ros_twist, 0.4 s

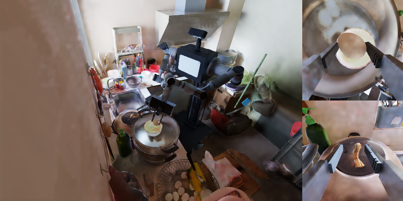R 569 -100 224, 92 -24 -32, -27 -96 -7, 40. L 625 183 353, 31 -5 -95, 38 -91 17, 48. Camera 1115 711 1113, -50 -60 -62, -76 64 0

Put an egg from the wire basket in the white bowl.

right_twist: {linear: {x: 0.000, y: 0.000, z: 0.000}, angular: {x: 0.00, y: 0.00, z: 0.00}}
right_gripper: {position: 0.040}
left_twist: {linear: {x: 0.038, y: -0.040, z: -0.178}, angular: {x: 0.02, y: 0.02, z: 0.02}}
left_gripper: {position: 0.041}
